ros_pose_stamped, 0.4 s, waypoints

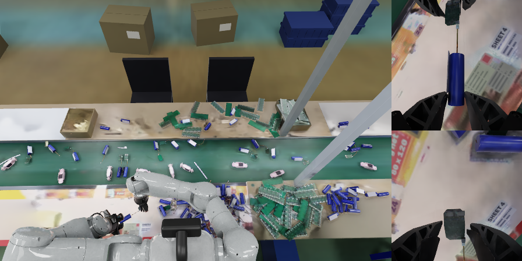R 267 243 63, -18 11 -98, -88 -47 11, 36. L 191 341 75, 33 -17 -93, -82 -53 -20, 21. Camera -89 -37 1340, 55 -2 -83, -2 -100 1
right_pose: {position: {x: 0.2667, y: 0.2433, z: 0.0633}, orientation: {x: 0.850, y: -0.515, z: -0.106, w: 0.002}}
right_gripper: {position: 0.0358}
left_pose: {position: {x: 0.1909, y: 0.3407, z: 0.0753}, orientation: {x: -0.855, y: 0.485, z: -0.187, w: 0.009}}
left_gripper: {position: 0.0208}

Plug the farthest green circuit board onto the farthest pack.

right_pose: {position: {x: 0.2712, y: 0.2292, z: 0.0924}, orientation: {x: 0.850, y: -0.516, z: -0.106, w: 0.002}}
right_gripper: {position: 0.0360}
left_pose: {position: {x: 0.1904, y: 0.3420, z: 0.0767}, orientation: {x: -0.854, y: 0.487, z: -0.182, w: 0.013}}
left_gripper: {position: 0.0000}
